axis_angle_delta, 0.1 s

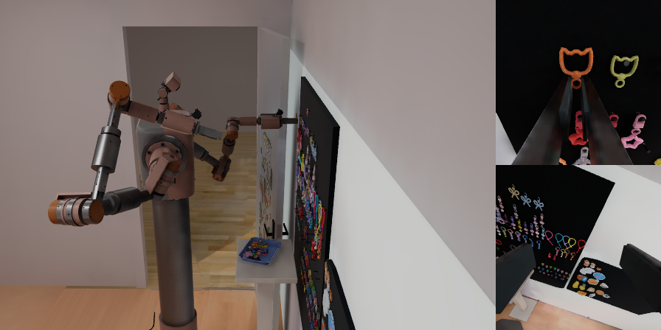R 173 -486 1822, 94 -1 -35, 9 -96 27, 78. L 582 210 1673, 99 -13 0, -13 -99 0, 8. Camera 102 -1767 2194, 12 93 -34, 99 -13 0

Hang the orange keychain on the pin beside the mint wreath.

left position: -2.1 -2.7 -3.9; rotation: 0.10 0.63 -0.77 0.5; gripper: 0.0
